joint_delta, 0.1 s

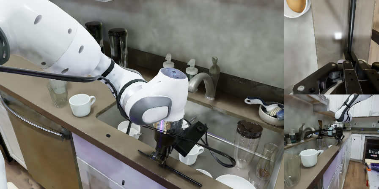R joints -23 -2 -3 -139 2 136 -115, 429 -207 15, -1 4 -100, -100 2 2, 6. Camera -41 -471 623, 68 50 -53, 60 -80 0

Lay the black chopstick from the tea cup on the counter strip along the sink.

R496509501508515500484494
